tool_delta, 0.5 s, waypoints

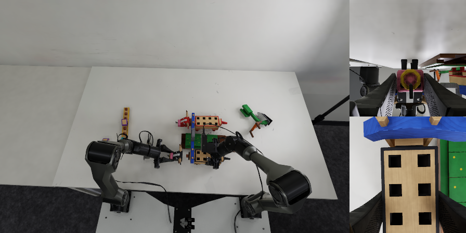R 156 930 281, -34 94 2, 7 0 100, 63. L -29 945 290, 86 51 -5, 6 0 100, 35. Camera 996, -1 88 48, 100 1 0

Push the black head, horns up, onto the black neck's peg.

R500500500500500500459 L494502506500499501465
